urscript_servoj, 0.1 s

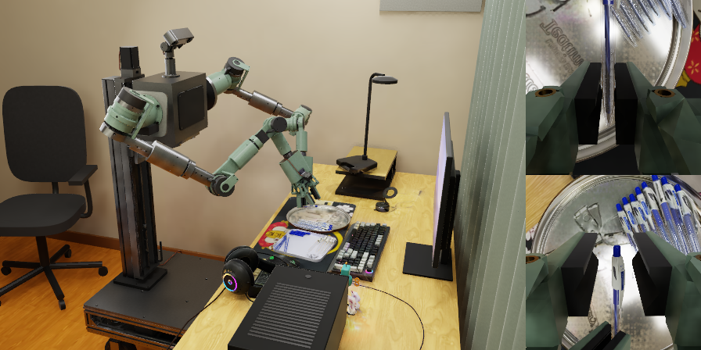R joints 151 -113 -107 -70 -4 99 76, 513 61 114, 50 12 -86, -41 -84 -35, 22. L joints 33 63 -21 -105 -57 65 -48, 449 125 56, 15 -42 -90, -63 -74 24, 8. Camera 943 -1674 859, -32 88 -34, 94 35 0
servoj([2.6439, -1.9702, -1.8738, -1.2132, -0.0617, 1.7360, 1.3184]) # right
rq_move(180) # right
servoj([0.5693, 1.1023, -0.3707, -1.8376, -0.9971, 1.1397, -0.8324]) # left
rq_move(229) # left

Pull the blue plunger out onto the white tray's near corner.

servoj([2.6418, -1.9689, -1.8760, -1.1985, -0.0623, 1.7202, 1.3190]) # right
rq_move(176) # right
servoj([0.5630, 1.1082, -0.3717, -1.8347, -1.0003, 1.1445, -0.8379]) # left
rq_move(255) # left
